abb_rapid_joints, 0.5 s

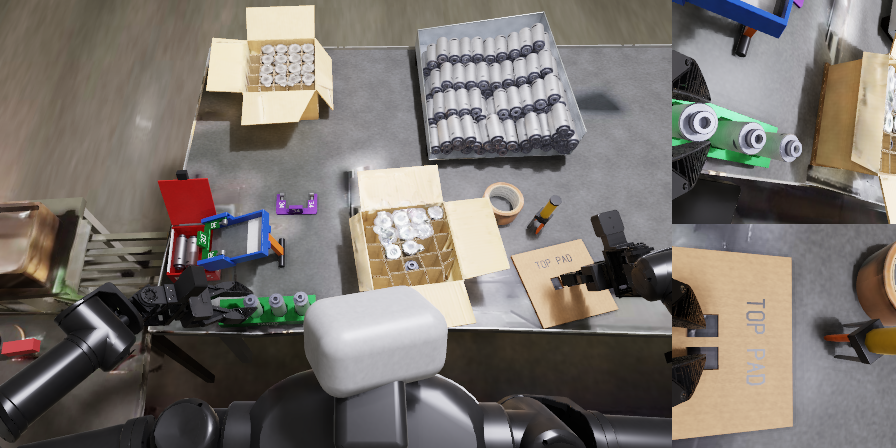R joints 58 -87 -48 -101 -77 55 11, 391 -515 47, 33 9 -94, 25 -97 0, 22. L joints 95 77 66 -128 45 6 -35, 311 239 94, 26 -72 -64, -94 -34 0, 32. Camera -38 29 1153, 46 2 -89, 1 -100 -1
T_ROB_R: MoveAbsJ [57.7,-87.3,-48.4,-100.9,-76.9,54.9,10.6], vmax, fine, tool0;
T_ROB_R: g_MoveTo 21.6;
T_ROB_L: MoveAbsJ [95.5,76.9,66.3,-128.0,45.2,6.0,-34.8], vmax, fine, tool0;
T_ROB_L: g_MoveTo 32.2;

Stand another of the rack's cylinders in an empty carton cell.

T_ROB_R: g_MoveTo 20.6;
T_ROB_L: MoveAbsJ [90.8,70.9,76.2,-136.1,51.3,17.6,-41.3], vmax, fine, tool0;
T_ROB_L: g_MoveTo 0.0;
